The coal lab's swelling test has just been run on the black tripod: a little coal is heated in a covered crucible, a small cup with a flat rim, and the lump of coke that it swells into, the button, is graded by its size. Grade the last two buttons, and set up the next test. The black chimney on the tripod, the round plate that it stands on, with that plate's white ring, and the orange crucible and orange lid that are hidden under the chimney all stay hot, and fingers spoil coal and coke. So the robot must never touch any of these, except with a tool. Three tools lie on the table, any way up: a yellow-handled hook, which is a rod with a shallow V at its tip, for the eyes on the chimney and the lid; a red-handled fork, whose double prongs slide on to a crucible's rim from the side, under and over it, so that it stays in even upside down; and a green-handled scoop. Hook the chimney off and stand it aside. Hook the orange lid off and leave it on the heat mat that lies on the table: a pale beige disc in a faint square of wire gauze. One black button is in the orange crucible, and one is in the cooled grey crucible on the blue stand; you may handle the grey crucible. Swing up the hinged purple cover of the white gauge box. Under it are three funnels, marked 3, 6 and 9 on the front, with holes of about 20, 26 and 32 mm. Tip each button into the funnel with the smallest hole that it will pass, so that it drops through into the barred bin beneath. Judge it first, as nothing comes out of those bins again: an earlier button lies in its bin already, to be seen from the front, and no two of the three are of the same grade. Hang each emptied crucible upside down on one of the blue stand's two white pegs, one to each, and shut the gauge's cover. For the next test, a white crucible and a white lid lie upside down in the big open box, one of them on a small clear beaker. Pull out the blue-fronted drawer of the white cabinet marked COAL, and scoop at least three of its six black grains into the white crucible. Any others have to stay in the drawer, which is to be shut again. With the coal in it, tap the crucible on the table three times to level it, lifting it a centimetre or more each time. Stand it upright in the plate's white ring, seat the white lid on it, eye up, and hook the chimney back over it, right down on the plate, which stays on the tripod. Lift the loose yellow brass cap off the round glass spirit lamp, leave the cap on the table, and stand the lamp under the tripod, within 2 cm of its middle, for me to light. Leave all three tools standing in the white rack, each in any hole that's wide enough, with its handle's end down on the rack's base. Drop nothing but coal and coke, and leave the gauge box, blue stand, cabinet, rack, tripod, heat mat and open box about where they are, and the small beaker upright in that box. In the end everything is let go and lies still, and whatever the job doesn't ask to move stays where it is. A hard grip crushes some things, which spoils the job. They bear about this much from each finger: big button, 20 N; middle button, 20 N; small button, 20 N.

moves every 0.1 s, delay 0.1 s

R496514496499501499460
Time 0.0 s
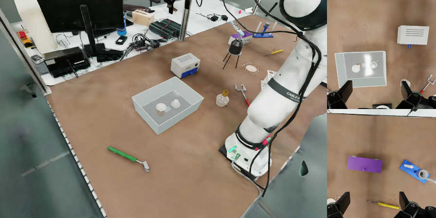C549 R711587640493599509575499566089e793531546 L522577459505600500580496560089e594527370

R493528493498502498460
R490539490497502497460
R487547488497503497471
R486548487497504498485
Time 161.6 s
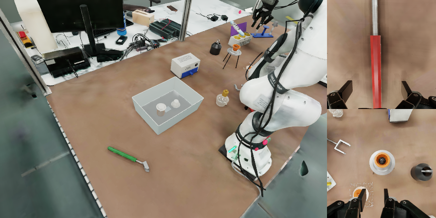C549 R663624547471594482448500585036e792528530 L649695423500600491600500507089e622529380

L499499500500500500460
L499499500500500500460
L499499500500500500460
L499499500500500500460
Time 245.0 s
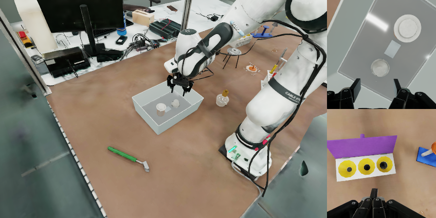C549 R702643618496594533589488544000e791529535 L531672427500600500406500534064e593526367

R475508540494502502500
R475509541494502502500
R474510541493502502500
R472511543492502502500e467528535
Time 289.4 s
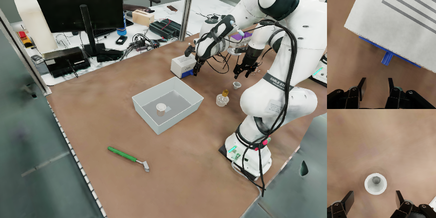C549 R638676475500600501596499526078e747565496 L567679487499599513550489586044e600536398

L498490506504523514500
L498491505503521513500
L498492504502518511500
L499496502501513507500
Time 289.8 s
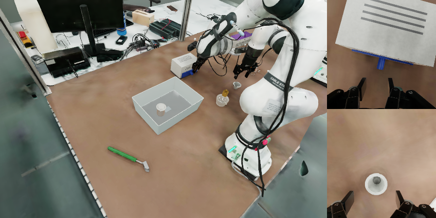C549 R638676474500600501596499527078e747565496 L565676490488597520568493573044e602535396

L499497501501512507500
L499496502501513507500
L498495503502514508500
L500495503502513508500
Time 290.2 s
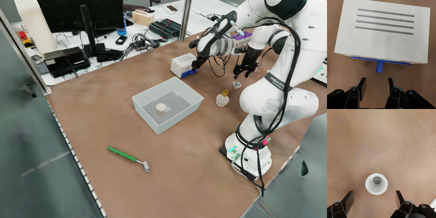C549 R637676474500600501596500527078e747566496 L564673492484596525577497564044e603534395

L500497501501510506500
L501500500500507504500
L502501499499504502500
L501502499499503501500
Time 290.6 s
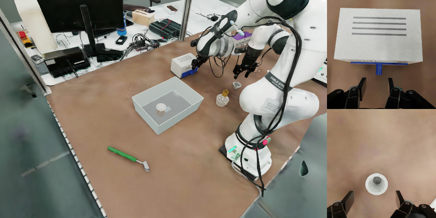C549 R637676475500600501596500527078e747566496 L564672492482594527580499559044e604534394

L501502499499503501500
L501502499499503501500
L501502499499503501500
L501502499499503501500
L501502499499503501500
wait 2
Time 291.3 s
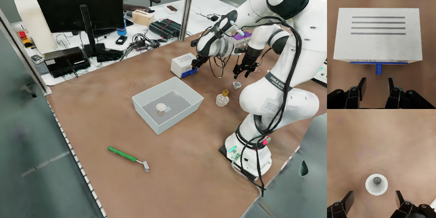C549 R637676475500600501596500526078e747566496 L564673492482594527582499558044e604534394

hold
hold
hold
hold
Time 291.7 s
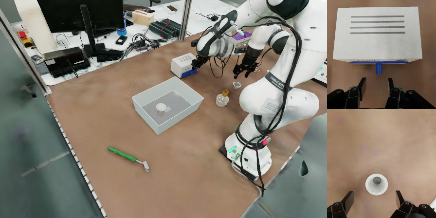C549 R637676475500600501596500527078e747566496 L564673492481594527582500557044e604534395

L497510504
L495521507
L493529509
L492535511
L492532511
L492529514
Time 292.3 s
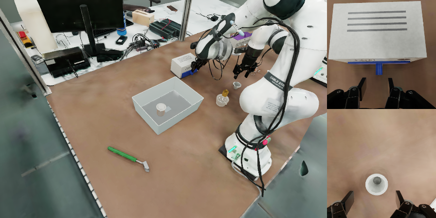C549 R637676475500600501596500527078e747566496 L564678492481594527583500556044e603536398

L493525515
L494519514
L494518513
L494518512
